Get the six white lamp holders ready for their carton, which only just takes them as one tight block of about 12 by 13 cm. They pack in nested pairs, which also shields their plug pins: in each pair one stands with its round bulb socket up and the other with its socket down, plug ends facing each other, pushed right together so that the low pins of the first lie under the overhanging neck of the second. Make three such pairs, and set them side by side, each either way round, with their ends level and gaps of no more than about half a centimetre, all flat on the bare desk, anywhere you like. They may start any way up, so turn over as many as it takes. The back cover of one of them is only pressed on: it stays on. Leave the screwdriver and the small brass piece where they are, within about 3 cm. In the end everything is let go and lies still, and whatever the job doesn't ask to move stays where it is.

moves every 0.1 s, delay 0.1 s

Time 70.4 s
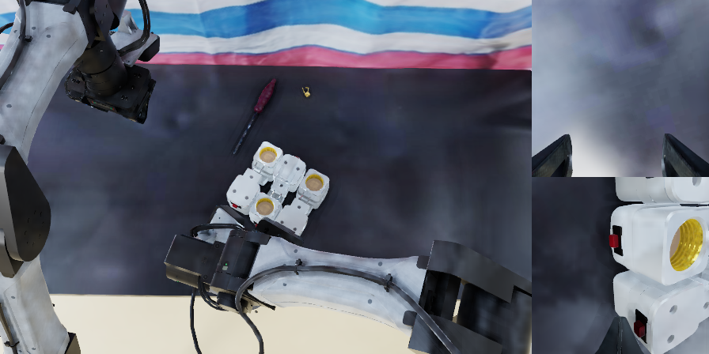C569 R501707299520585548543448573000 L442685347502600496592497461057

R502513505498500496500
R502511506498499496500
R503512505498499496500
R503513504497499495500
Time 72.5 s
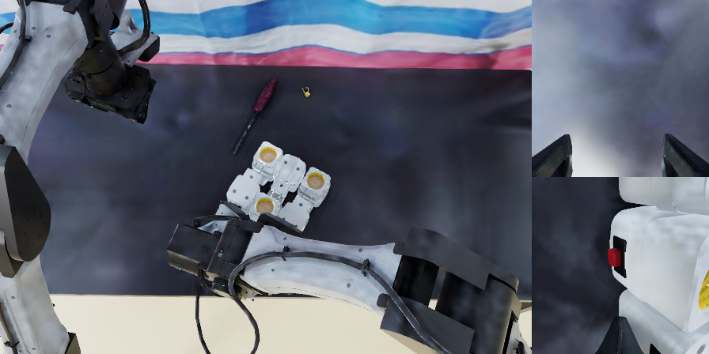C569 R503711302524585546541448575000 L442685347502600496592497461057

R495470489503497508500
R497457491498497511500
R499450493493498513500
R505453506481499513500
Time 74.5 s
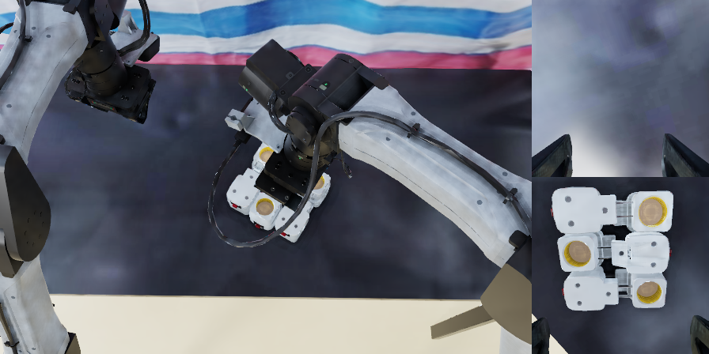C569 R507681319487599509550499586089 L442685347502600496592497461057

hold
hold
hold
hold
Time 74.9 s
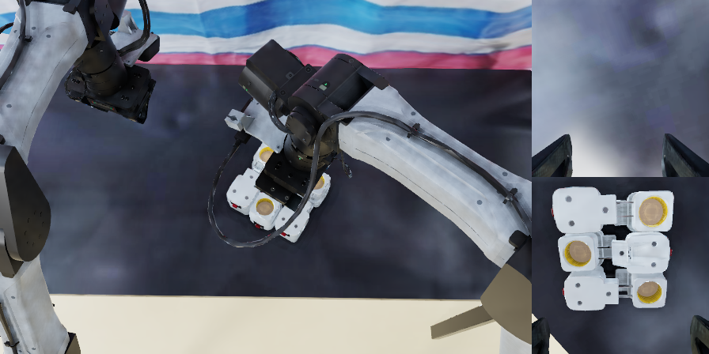C569 R507681319487599509550499586089 L442685347502600496592497461057

hold
hold
hold
hold
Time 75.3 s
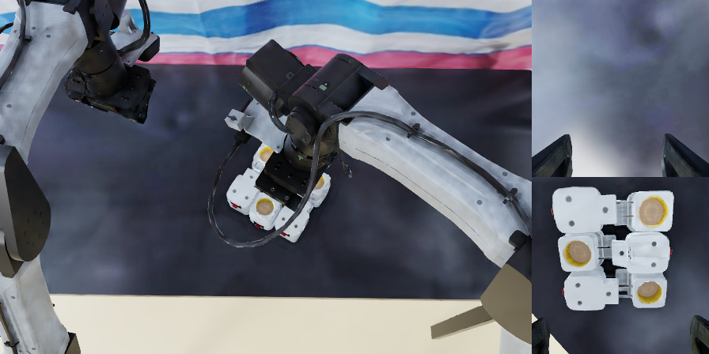C569 R507681319487599509550499586089 L442685347502600496592497461057

hold
hold
hold
hold
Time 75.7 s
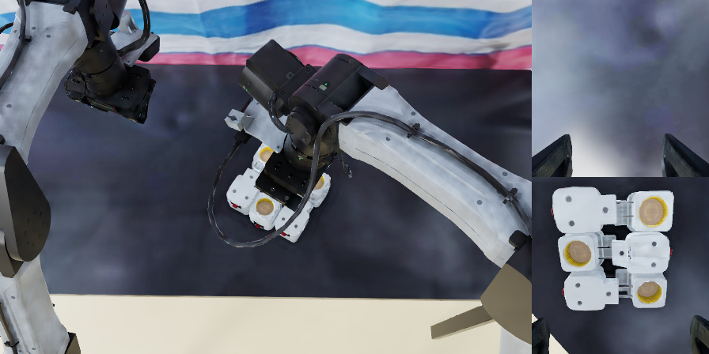C569 R507681319487599509550499586089 L442685347502600496592497461057

done
